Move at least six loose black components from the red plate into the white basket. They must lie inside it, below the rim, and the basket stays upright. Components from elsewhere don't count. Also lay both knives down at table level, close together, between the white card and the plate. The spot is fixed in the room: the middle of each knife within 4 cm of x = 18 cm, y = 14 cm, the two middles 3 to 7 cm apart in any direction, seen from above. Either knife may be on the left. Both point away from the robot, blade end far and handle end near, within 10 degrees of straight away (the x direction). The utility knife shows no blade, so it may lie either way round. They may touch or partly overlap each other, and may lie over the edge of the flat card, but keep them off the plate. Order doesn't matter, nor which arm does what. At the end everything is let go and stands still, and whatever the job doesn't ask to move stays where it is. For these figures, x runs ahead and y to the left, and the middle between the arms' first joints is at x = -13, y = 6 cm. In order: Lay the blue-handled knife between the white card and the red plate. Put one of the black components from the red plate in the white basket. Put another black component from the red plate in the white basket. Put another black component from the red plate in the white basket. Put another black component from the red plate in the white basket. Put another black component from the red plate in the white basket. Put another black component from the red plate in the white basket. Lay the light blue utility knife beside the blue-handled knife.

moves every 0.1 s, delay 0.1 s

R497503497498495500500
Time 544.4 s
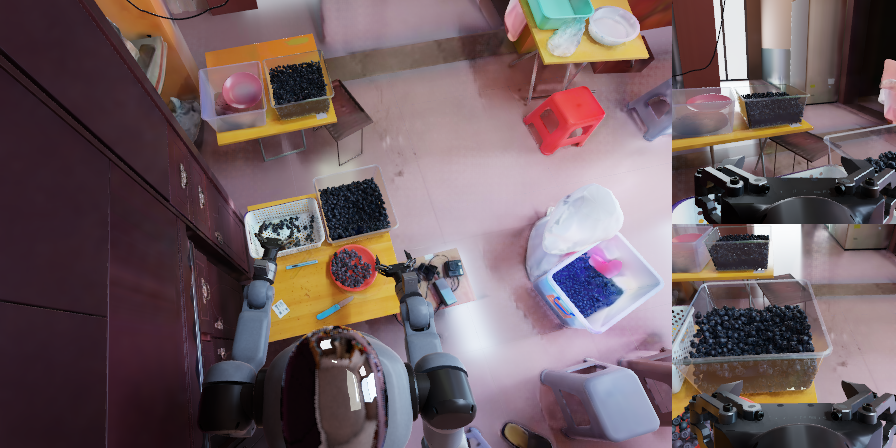C568 R549813351486557581599501517103e569760201 L447809382515523596599500485104e432771220

R493505495497490499500
R493508493495486498492e546493513
R490509491494484498492e551491517
R490511490494482496489
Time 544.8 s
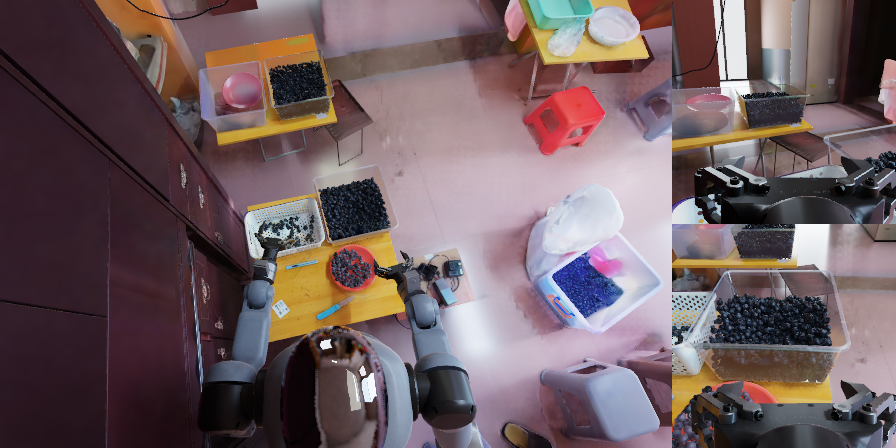C568 R545816348472563573594501535097e581758204 L447809382515523596599500485104e432771220

R488511490494482496493
R489512490494482496491
R488511490495481496494
R489512489495481495491
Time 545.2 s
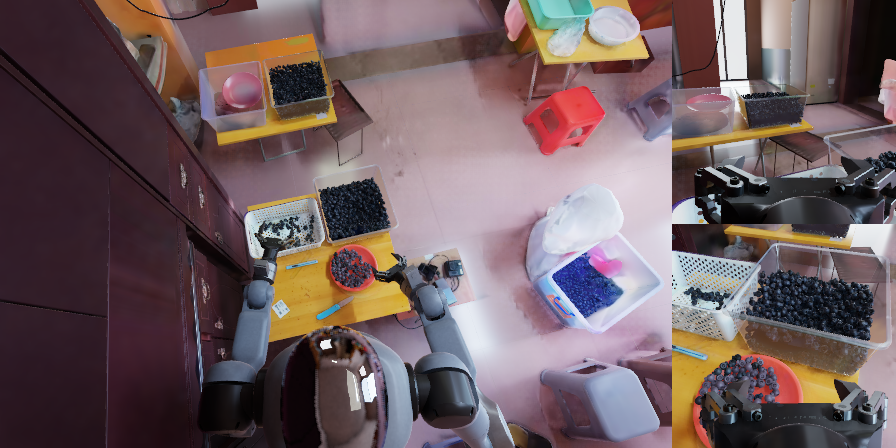C568 R539821343458570558581501558087e596755214 L447809382515523596599500485104e432771220

R489512489495481494493e534488534
R488512489495481494491e531488536
R489512489495481494494
R488512488496482494491
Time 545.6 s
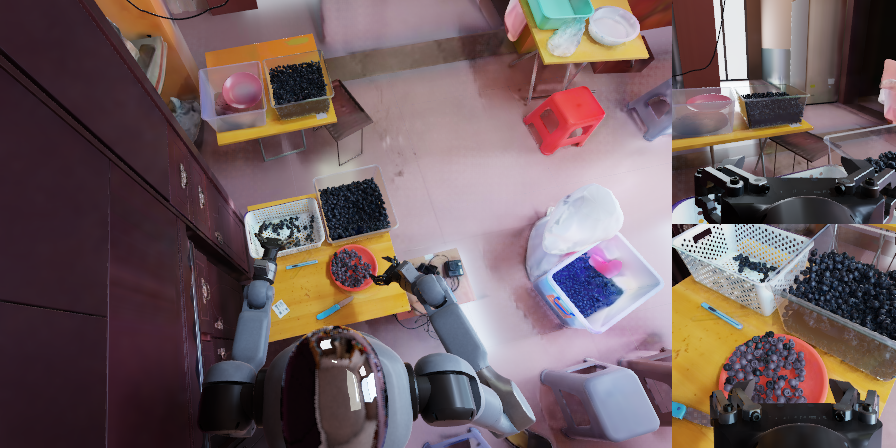C568 R533826337449577538560501580076e608751228 L447809382515523596599500485104e432771220

R488512489496482493494
R487512488497481493491
R488511489497481493494
R487512487497481493491
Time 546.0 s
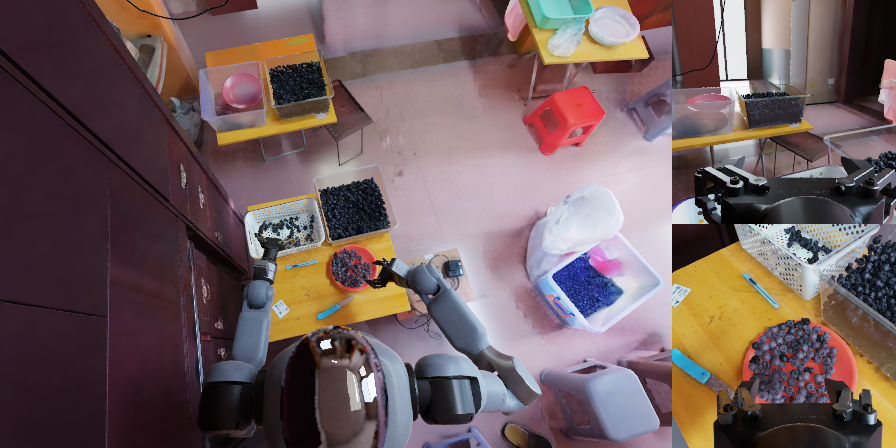C568 R528830332449583522540501592068e612749240 L447809382515523596599500485104e432771220

R487511488498482493494
R487512487499482493491
R486512487499481493494
R483512486499481493492
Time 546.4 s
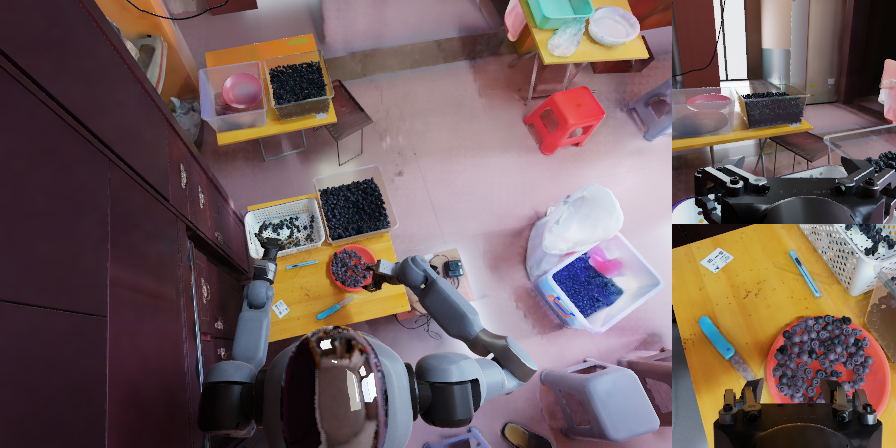C568 R523835326454589506514500599058e612749252 L447809382515523596599500485104e432771220

R480511486500481493495
R479512484500481493492
R478512484501482493495
R477512482501482493493
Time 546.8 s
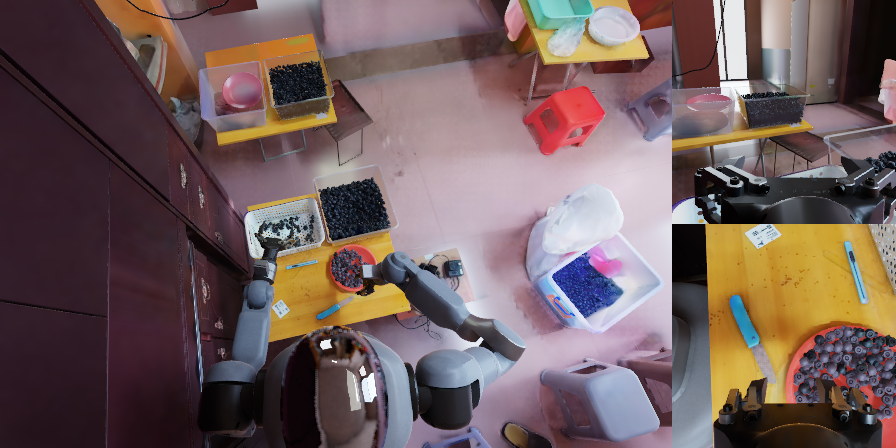C568 R515841319465594494484500599050e606752264 L447809382515523596599500485104e432771220

R475512479501481493495
R474512478502482494494e476513514
R475512479502484495500e476514509
R480509482501489496500
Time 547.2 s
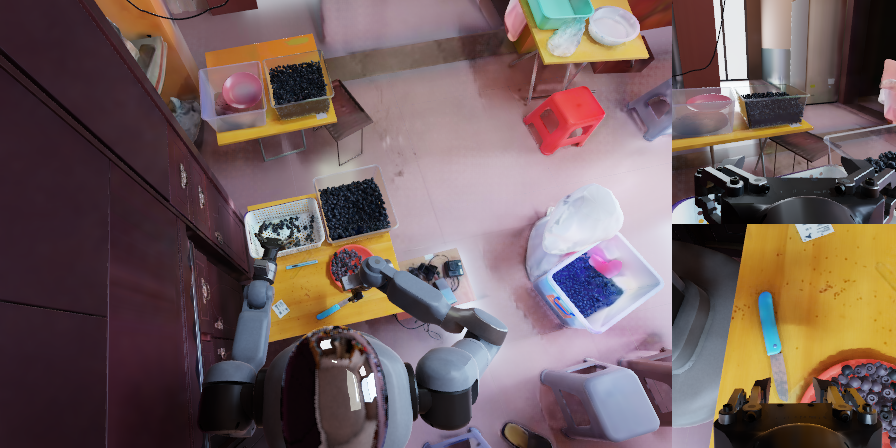C568 R506846311476597490462500592044e599755270 L447809382515523596599500485104e432771220

R485509487501493497500
R488510491501495498500
R489510490501496498500
R491507493501497499500
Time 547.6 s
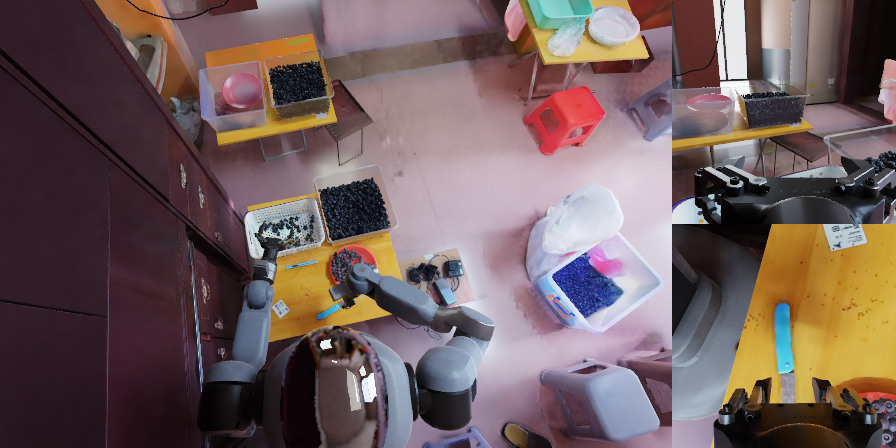C568 R502850307480597490456500590043e594757272 L447809382515523596599500485104e432771220

R492505495500498499500
R493505496500498499500e491507496
R493505496e491507495
R493505494500498500500
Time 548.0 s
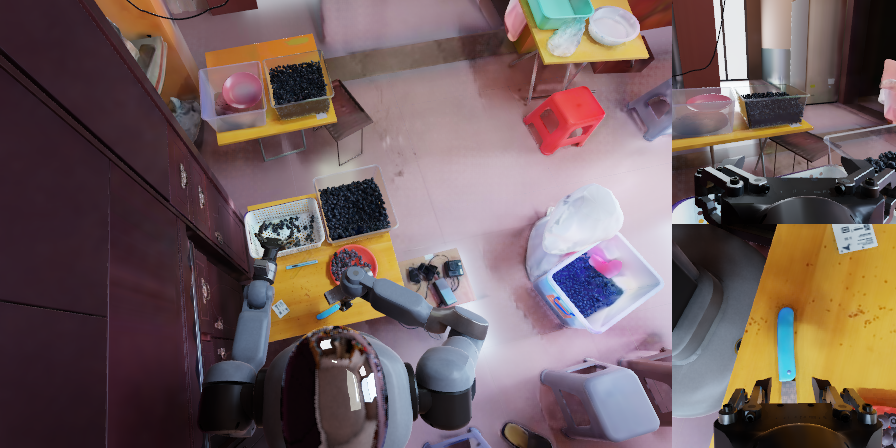C568 R499852305482598489453501588043e591759271 L447809382515523596599500485104e432771220

R495504496
R494503496500498500500
R496502498
R497501499
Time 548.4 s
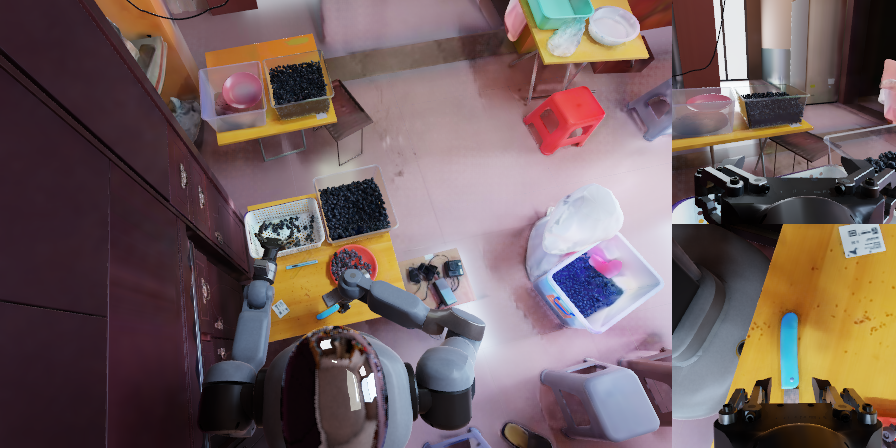C568 R498853304482598489452501588043e590760271 L447809382515523596599500485104e432771220

R498499500
R498499500
R498499500
R498499500
R498499500
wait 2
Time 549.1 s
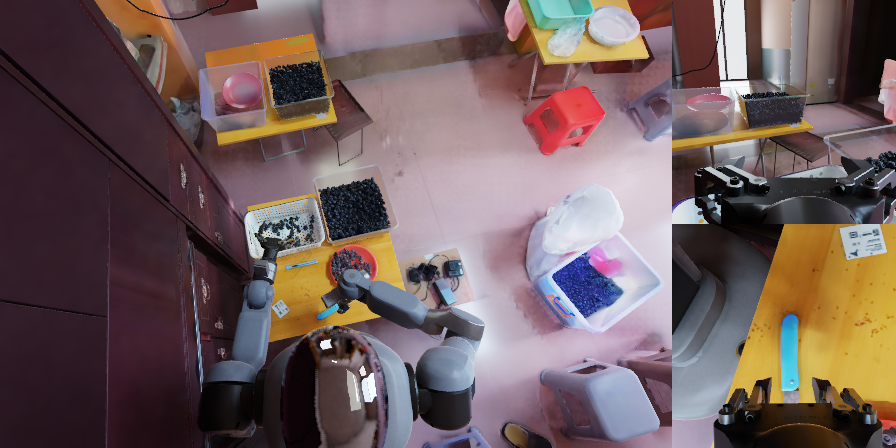C568 R498853304482598489451501587043e589760271 L447809382515523596599500485104e432771220

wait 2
R498509498
R497516497500499500500
R498519494
R500513496
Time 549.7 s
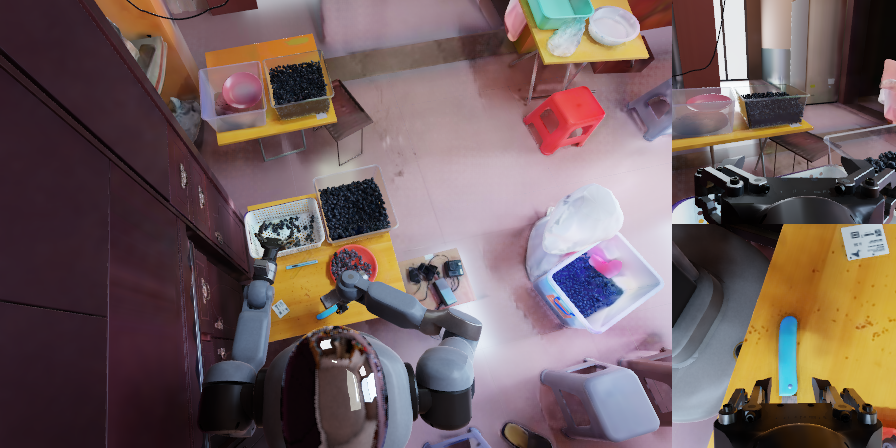C568 R497858303482598489451500587043e588761270 L447809382515523596599500485104e432771220

R500510497
R499510498e494506492
R499510497e493506490
R499509496
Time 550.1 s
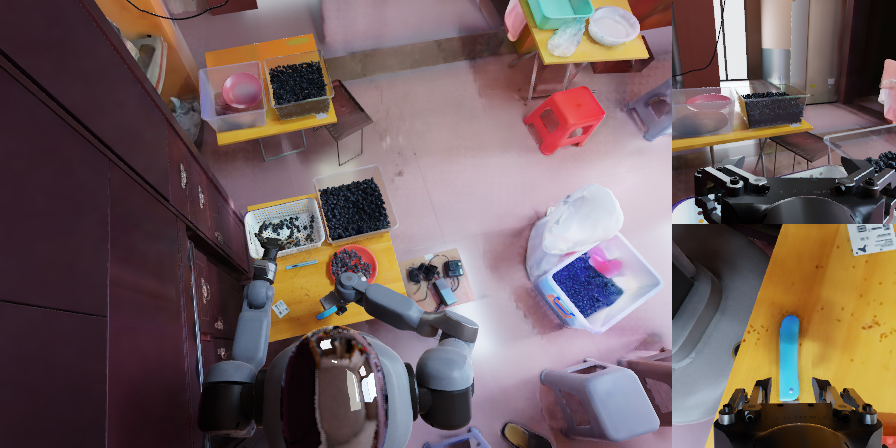C568 R496861303482598489450500587043e586763269 L447809382515523596599500485104e432771220

R500508498
R500508499
R500508499
R501505499500500499460
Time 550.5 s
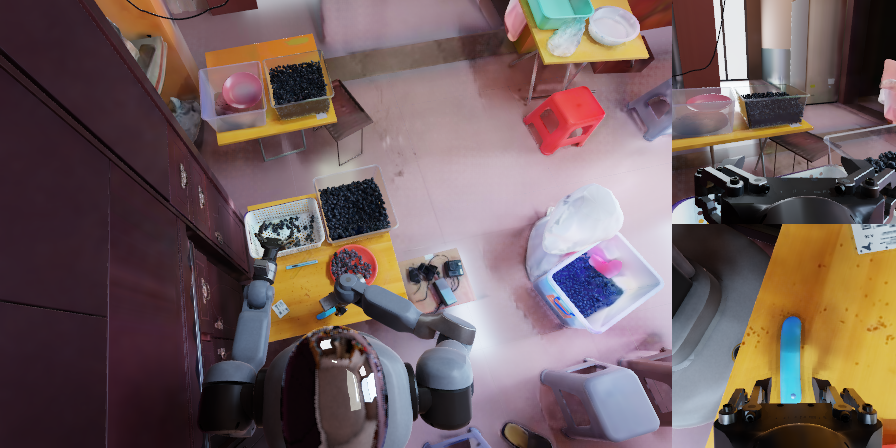C568 R496864302482598489450500587038e584764268 L447809382515523596599500485104e432771220

R501502499500500499460
R501501499500500500468e499502495
R501501500500500500479e499502495
R500501498500501500479
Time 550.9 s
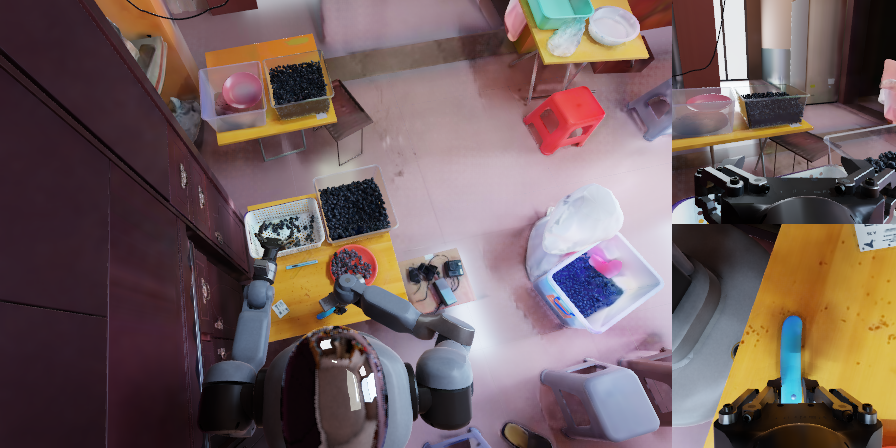C568 R496864302482598490450500587022e584764267 L447809382515523596599500485104e432771220

R500501499500500500479
hold
hold
hold
